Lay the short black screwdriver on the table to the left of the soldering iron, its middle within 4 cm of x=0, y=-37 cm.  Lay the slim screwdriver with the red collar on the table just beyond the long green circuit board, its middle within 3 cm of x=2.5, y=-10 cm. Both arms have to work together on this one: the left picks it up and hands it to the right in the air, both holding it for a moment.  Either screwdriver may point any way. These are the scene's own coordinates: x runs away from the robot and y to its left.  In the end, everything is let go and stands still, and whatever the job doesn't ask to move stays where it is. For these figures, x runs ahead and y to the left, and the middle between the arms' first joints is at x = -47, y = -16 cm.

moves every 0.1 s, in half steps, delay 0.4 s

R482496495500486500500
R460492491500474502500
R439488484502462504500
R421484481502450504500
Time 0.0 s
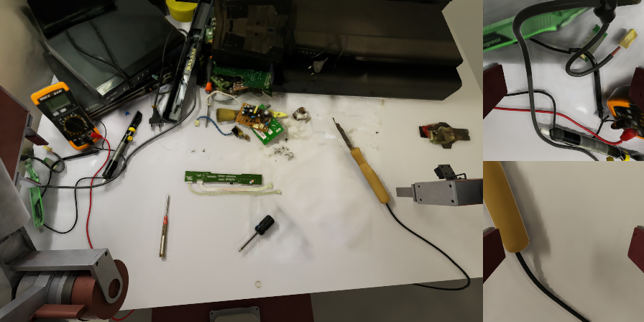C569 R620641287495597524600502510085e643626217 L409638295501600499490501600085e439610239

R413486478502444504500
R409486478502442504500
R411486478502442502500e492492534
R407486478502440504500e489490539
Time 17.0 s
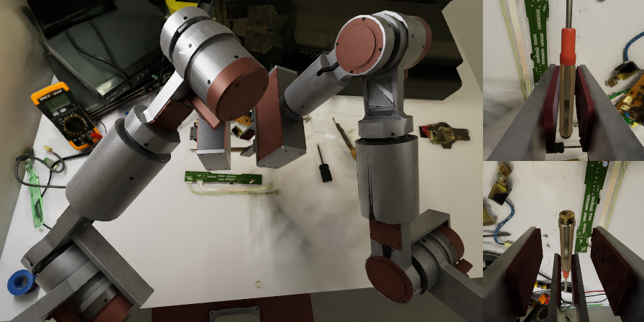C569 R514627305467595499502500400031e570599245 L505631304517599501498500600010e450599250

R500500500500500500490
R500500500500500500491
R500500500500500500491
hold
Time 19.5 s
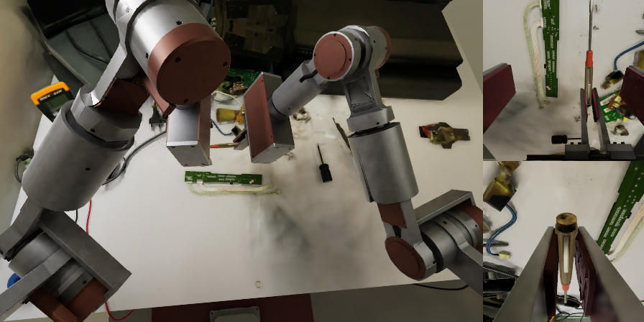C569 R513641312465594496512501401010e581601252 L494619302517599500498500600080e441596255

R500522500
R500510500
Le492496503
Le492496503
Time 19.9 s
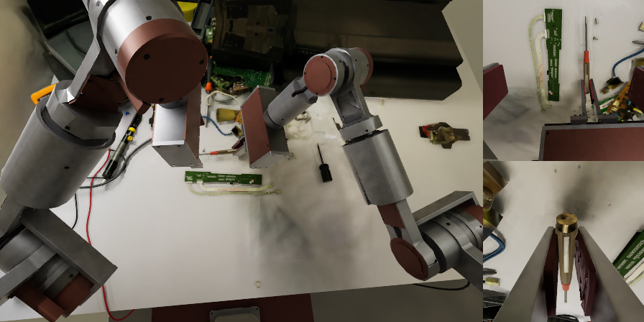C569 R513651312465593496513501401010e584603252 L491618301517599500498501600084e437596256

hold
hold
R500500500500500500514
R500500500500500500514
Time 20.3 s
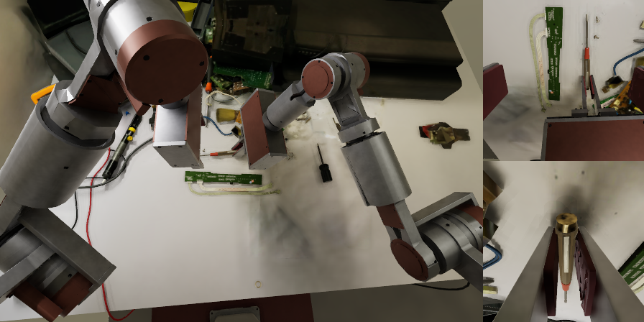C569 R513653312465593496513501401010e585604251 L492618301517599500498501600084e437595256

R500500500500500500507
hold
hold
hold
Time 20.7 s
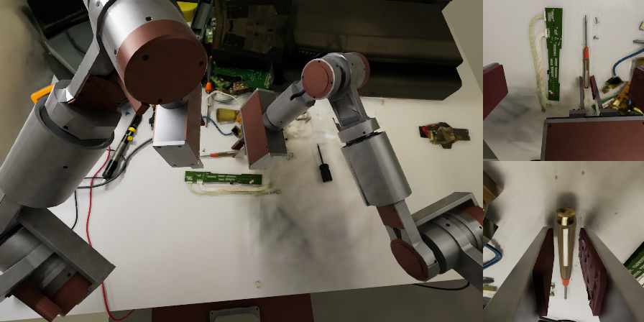C569 R513653312465593496513501401022e585604251 L492618301517599500498501600084e437595256

R502486500
R502474500
R504460500
R510448501
R518442503500500500536e516484527
R522442505500500500536e522484530
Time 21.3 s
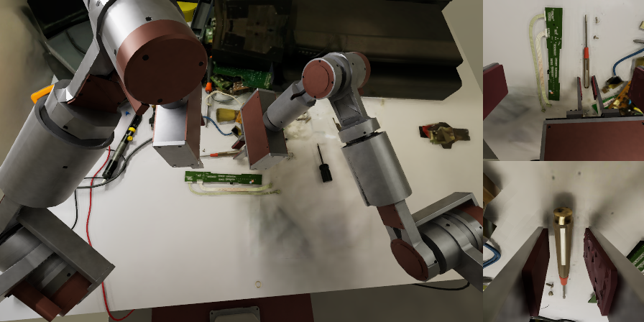C569 R513651312465594496514501401022e585603252 L492618301517599500498501600084e437595256

R524452506500498498540
R522464503500500500526
R512482503500500500510
R504496500
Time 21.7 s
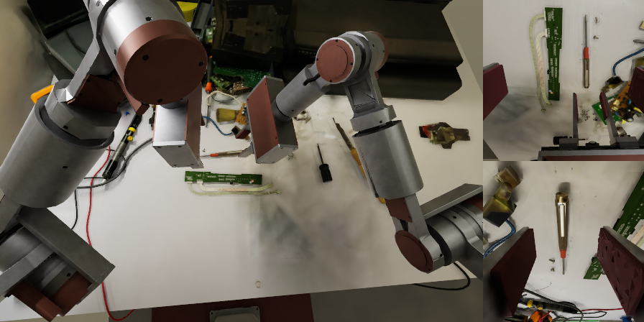C569 R516639312465593496513500401058e587601255 L492618301517599500498501600084e437595256

hold
hold
hold
hold
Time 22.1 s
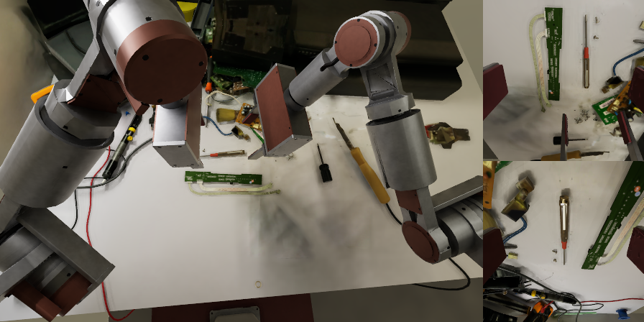C569 R519634313465594496514501401083e588600258 L492618301517599500498501600084e437595256

hold
hold
hold
hold
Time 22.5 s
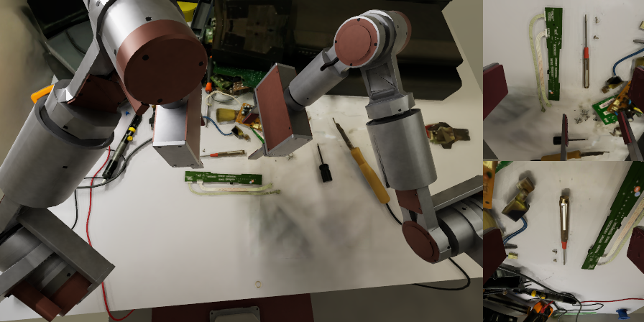C569 R519634313465594496514501401083e588599258 L492618301517599500498501600084e437595256

hold
hold
hold
hold
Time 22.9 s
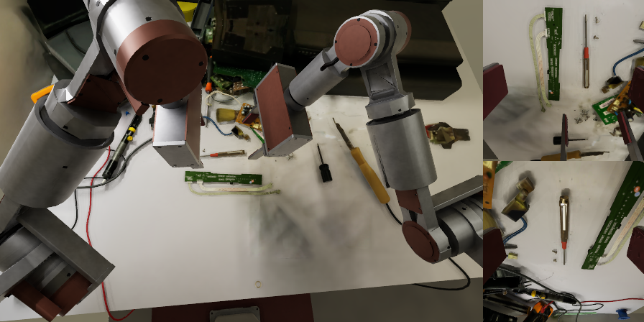C569 R519634313465594496514501401083e588599258 L492618301517599500498501600084e437595256

hold
hold
hold
hold
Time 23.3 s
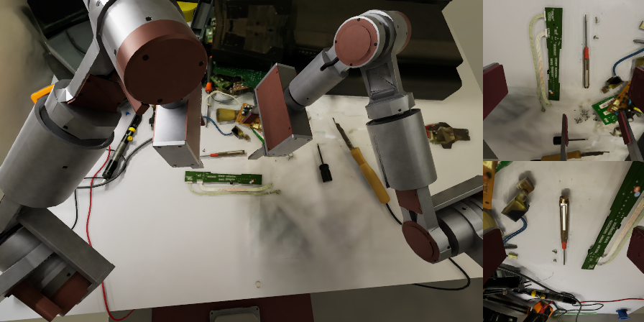C569 R519634313465594496514501401083e588599258 L492618301517599500498501600084e437595256

done
